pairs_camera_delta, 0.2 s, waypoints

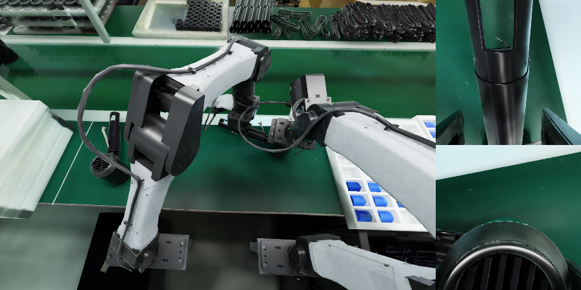R 206 -24 538, 10 7 99, 98 18 -11, 73. L 86 -61 573, 15 54 83, 39 -80 45, 57. Camera 549, -1 -46 -89

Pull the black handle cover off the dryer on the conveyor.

R: position x=-2 y=+27 z=+13 rotation rx=-5.2 ry=-0.5 rz=+0.3 grip=-42 | L: position x=+1 y=+4 z=+4 rotation rx=+0.2 ry=+0.0 rz=-0.1 grip=-1
